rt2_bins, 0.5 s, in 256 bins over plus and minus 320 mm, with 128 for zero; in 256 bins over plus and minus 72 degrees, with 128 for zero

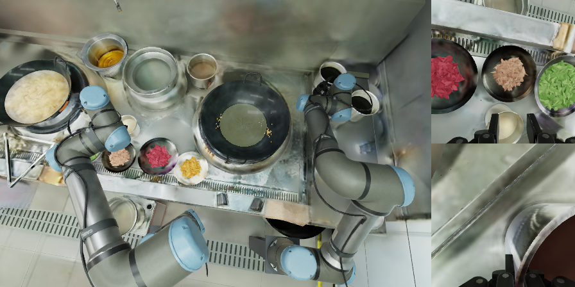R 752 -494 136, 15 -15 -98, 70 -68 21, 7. L 422 506 359, -3 27 -96, -9 96 28, 32. Camera 109 45 1207, 34 3 -94, 8 -100 0

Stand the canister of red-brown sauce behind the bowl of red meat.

0 128 128 135 128 128 128 255 128 128 128 128 128 128 161
